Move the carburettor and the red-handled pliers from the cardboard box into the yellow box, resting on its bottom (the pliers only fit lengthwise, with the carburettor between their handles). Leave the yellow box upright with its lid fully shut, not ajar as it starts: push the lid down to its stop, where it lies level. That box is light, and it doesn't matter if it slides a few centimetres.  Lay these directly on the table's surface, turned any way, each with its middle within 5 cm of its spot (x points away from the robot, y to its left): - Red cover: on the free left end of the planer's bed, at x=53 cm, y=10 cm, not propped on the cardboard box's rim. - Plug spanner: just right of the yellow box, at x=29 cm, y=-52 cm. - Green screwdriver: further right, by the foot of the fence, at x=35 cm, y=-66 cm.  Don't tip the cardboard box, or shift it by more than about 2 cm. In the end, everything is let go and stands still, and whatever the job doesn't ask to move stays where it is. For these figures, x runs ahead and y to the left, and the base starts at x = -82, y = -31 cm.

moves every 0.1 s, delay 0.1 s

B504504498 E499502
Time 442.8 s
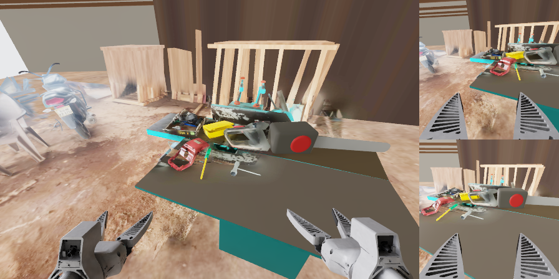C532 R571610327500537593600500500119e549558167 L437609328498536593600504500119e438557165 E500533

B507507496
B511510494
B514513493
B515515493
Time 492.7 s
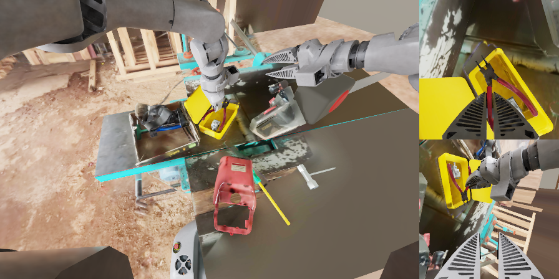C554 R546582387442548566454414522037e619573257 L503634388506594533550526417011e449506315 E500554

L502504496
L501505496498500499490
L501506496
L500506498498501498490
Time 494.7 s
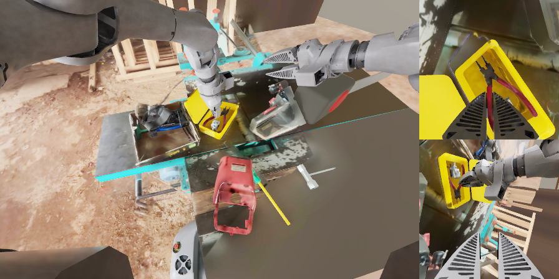C554 R546582387442548566454414522037e619573257 L503643386512597520550511414011e453512315 E500554

L501503500
L502504500497500500490
L501505499496500499490
L502506500496500499490
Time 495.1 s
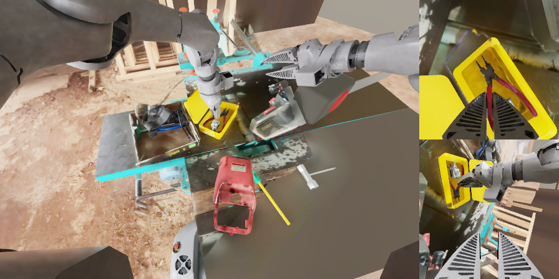C554 R546582387442548566454414522037e619573257 L503645387513598515550507414011e458514315 E500554

L502504500
L502504500
L501505499499500500490
L499507499
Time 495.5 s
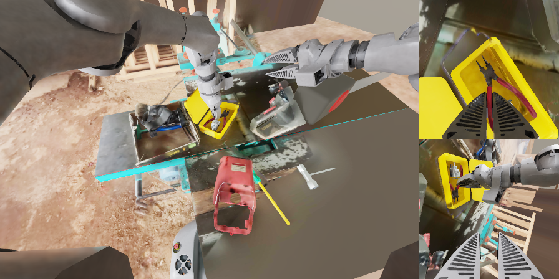C554 R546582387442548566454414522037e619573257 L503647387514598512550504414011e462516315 E500554

L500500500
L500500500
hold
hold
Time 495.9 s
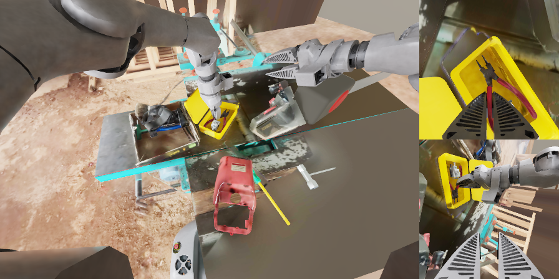C553 R546582387442548566454414522037e619573257 L503647387513598512550503414011e463517315 E500554

hold
hold
L500501499500500500514
L500500499500500500510
L500500499500500500509
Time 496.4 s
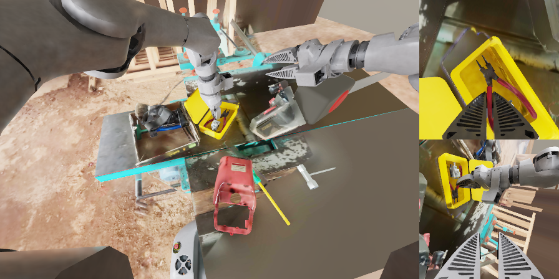C553 R546582387442548566454414522037e619573257 L503647387513598512550503414013e463517315 E500554

hold
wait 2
L500492500
L500483500
L502470498
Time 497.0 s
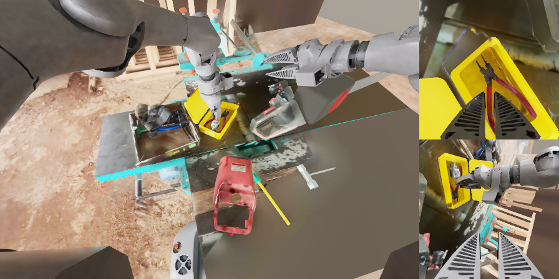C553 R546582387442548566454414522037e619573257 L503646387513598512550504413018e463516314 E500554

L505461496
L510455494
L514453491
L510470493
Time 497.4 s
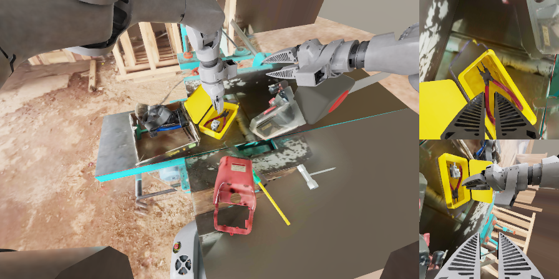C553 R546582387442548566454414522037e619573257 L506631386514598512550504413019e461507314 E500554

L502488498
L500498498
L500499498
L500499498
L500499498
L500500498e496502501
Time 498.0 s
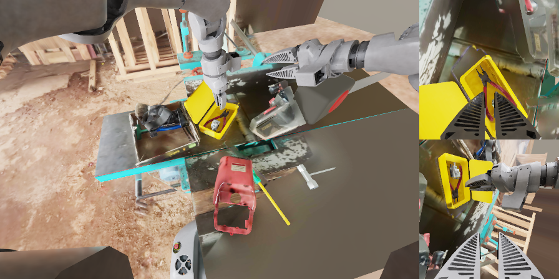C553 R546582387442548566454414522037e619573257 L508626385513598512550504413019e461503313 E500554

Le496502501
L497502499
hold
hold
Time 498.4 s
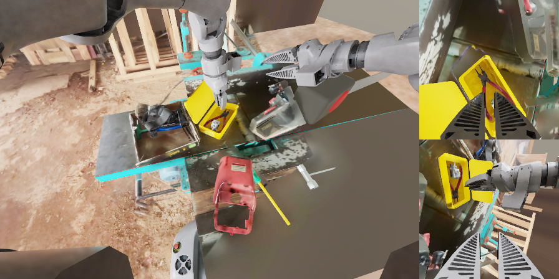C553 R546582387442548566454414522037e619573257 L508626385513598512550503414019e460503313 E500554

hold
hold
hold
hold
hold
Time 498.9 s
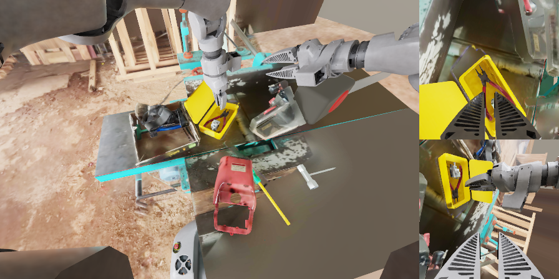C553 R546582387442548566454414522037e619573257 L508626385513598512550503414019e459503313 E500554

L495485502500503497500
L490469504501507494500
L480454512502510490500
L472450515502511489500
L467463518502509491500
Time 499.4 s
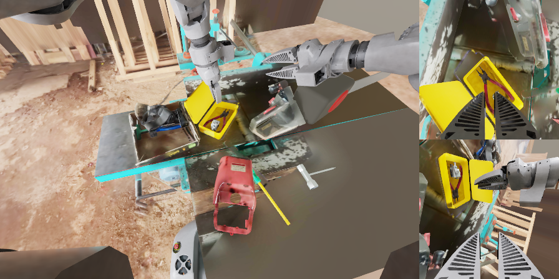C553 R546582387442548566454414522037e619573257 L502615385523597510541499409019e448496312 E500554

L467479517502506493500
L467489515501505494500e470505498
L479492510500504495500e479506499
L478497510500502496500
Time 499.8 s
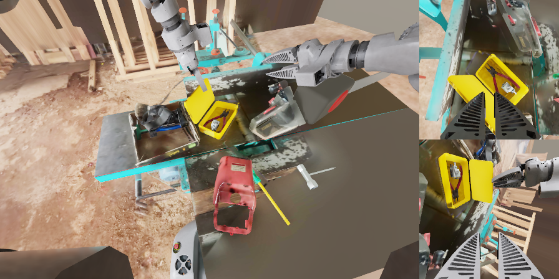C553 R546582387442548566454414522037e619573257 L489606391532594509532498405019e435493310 E500554

L473498513500502497500
L465499516501502498500
L477499512
L484513509
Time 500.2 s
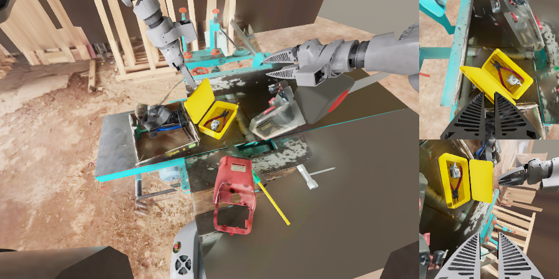C553 R546582387442548566454414522037e619573257 L479606395535593509530498405019e431497310 E500554

L485526508
L487527505
L500525498
L511526493
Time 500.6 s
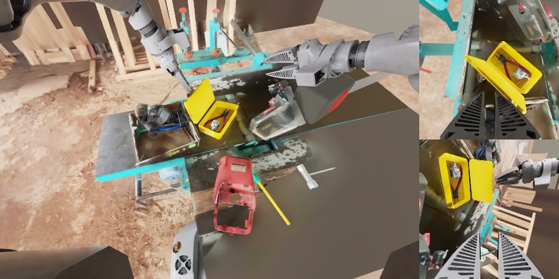C553 R546582387442548566454414522037e619573257 L473614398535593509530498405019e431501312 E500554

L522511487
L529493482
L527485485
L527489485e496494497
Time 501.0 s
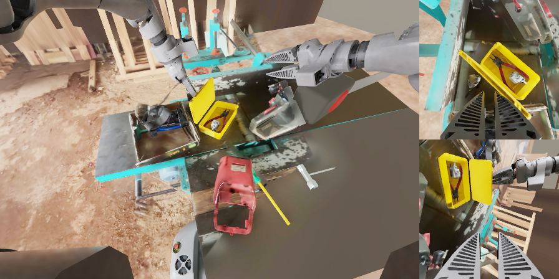C553 R546582387442548566454414522037e619573257 L481617393535593509529498404019e431501311 E500554

L531494483e497498498
L525500482
L526506482
L530509482
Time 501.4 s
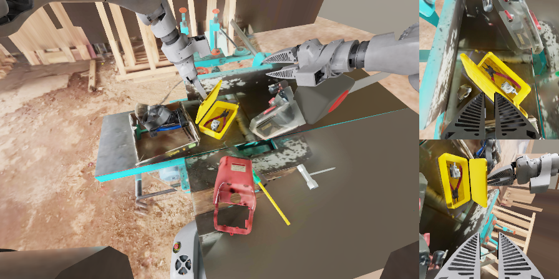C553 R546582387442548566454414522037e619573257 L492614388535593509529499404019e430499311 E500554

L528510482
L525516483
L525522484
L523522484
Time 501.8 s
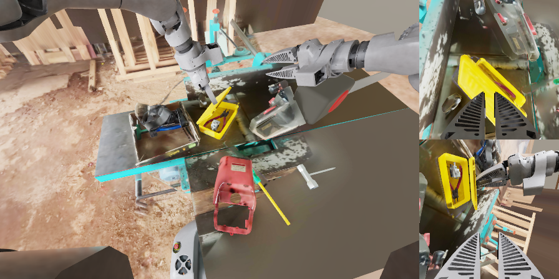C553 R546582387442548566454414522037e619573257 L502619383535593510529499404019e432501312 E500554

L518522487e504518505
L513521490e502518504
L507522491
L507517493
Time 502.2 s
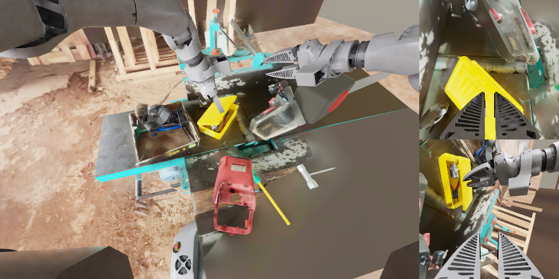C553 R546582387442548566454414522037e619573257 L509627379536593509529498404019e433507313 E500554

L507512496
L505509497
L504507499
L504506500
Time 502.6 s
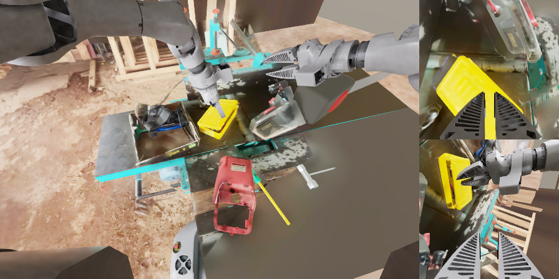C553 R546582387442548566454414522037e619573257 L510632378535593508529498404019e435510314 E500554

L504506500
L504506500
L503506501
L503504501
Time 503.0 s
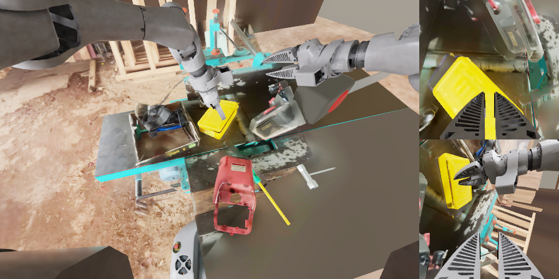C553 R546582387442548566454414522037e619573257 L511635377535593508529497404019e435511314 E500554

L502502501
L502502501
L501501501
hold
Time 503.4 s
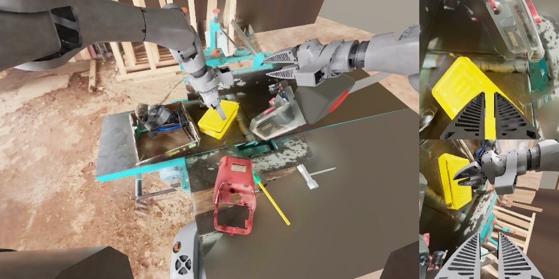C553 R546582387442548566454414522037e619573257 L511635377536593508529497404019e435512315 E500554

hold
L501502501
L501502501
hold
L501489491500501501527
L501477481499503502527
L501474471499503504516
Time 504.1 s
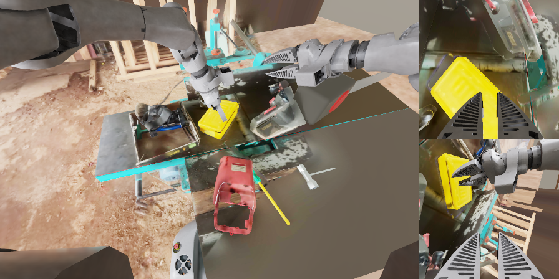C553 R546582387442548566454414522037e619573257 L511633375534594508528498404036e435510314 E500554

L502477469499503504500
L501481466499504504500
L500486477499503503500
L501488476499503503500
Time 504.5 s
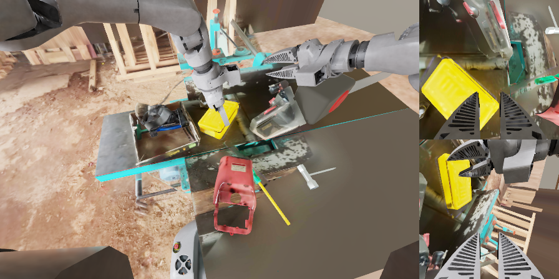C553 R546582387442548566454414522037e619573257 L512625363530595505523498403045e432503312 E500554

L502488470499503504500e498492498
L502486463499504505500
L500492473499503504500
L500494473499503503500
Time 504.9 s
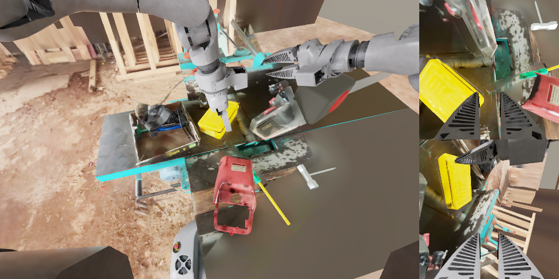C553 R546582387442548566454414522037e619573257 L513621352524597503519498402045e432500311 E500554

L501494467498504504500
L501494461498505505500e511482496
L502495474499504504500e513480496
L504495476500504503500
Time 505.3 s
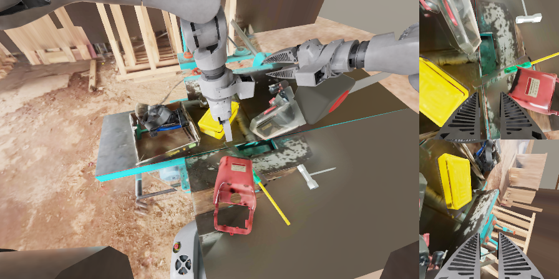C553 R546582387442548566454414522037e619573257 L513619340519598499515497401045e434496311 E500554

L505497469500504503500
L502499460499505505500e517483495
L501499472499503504500e518479494
L504497475500503503500
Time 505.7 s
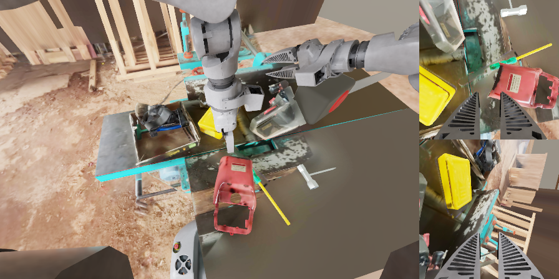C553 R546582387442548566454414522037e619573257 L513619327513599498510496401045e439491310 E500554

L505498469499504504500
L503500462498505505500
L501500473499504504500e521481491
L500499473500504504500e522479488
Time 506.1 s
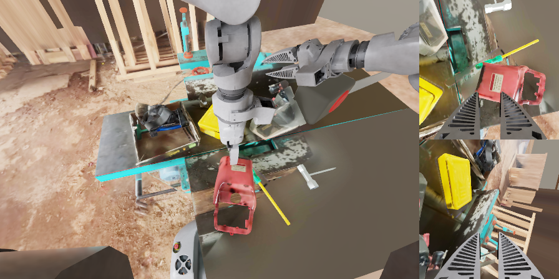C553 R546582387442548566454414522037e619573257 L514618316507600496505495400045e446486308 E500554

L505497468500504503500
L504499462499505504500
L503500473499503503500
L503500473499503503500e524487488
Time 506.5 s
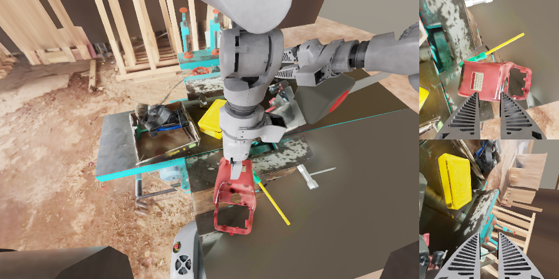C553 R546582387442548566454414522037e619573257 L515618304501600495500495400045e455480304 E500554

L504500467499504504500e528486485
L503501463499505505500
L503501474500503503500
L503504473500503503500
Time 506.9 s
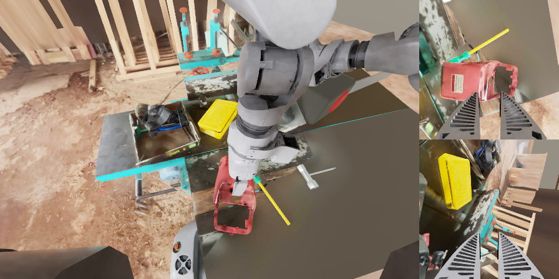C553 R546582387442548566454414522037e619573257 L515618292495600493495493400045e465477300 E500554

L503507468499503504500
L504509464498504504500
L504507474499503503500
L504510480500502502500
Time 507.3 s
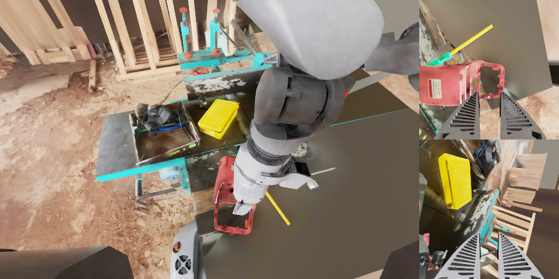C553 R546582387442548566454414522037e619573257 L516621280489599492490491401045e474476297 E500554

L504512484500501501500
L504512485499501501500e512513503
L503510487e509515505
L501508487499501502500
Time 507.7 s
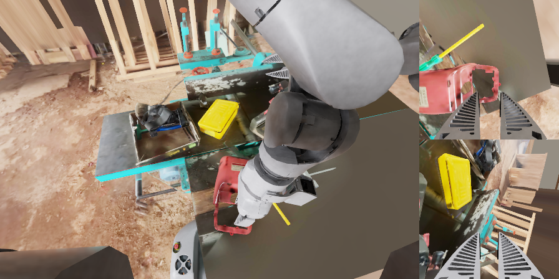C553 R546582387442548566454414522037e619573257 L517625275487599493488491401045e480479295 E500554

L501506489
L501505492e504511504
L501504493e501512507
L501504492
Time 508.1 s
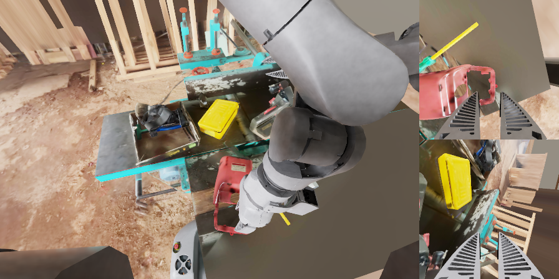C553 R546582387442548566454414522037e619573257 L517627272485599493487491401045e482482296 E500554

L501504492499500501500
L501504493
L501503495e501510505
L501501497e498509506
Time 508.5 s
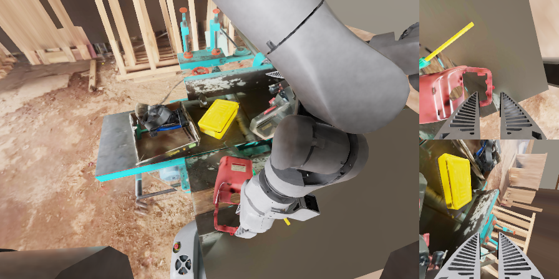C553 R546582387442548566454414522037e619573257 L517629270484599493486491401045e483485297 E500554

L500500497
hold
hold
hold
